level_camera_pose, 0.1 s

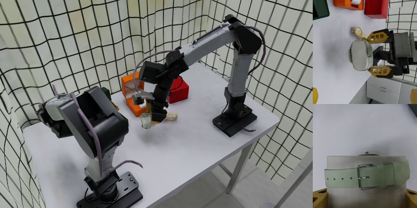R -19 647 624, -33 89 -32, -24 25 94, 59. L -158 586 552, 70 42 58, 34 -91 24, 93. Camera 750, 0 68 74, 100 0 0
R495662406467589468476525594059 L460646388570542558534409524093

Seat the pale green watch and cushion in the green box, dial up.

R494652408461581457491543590050 L461641392569539561531408524094
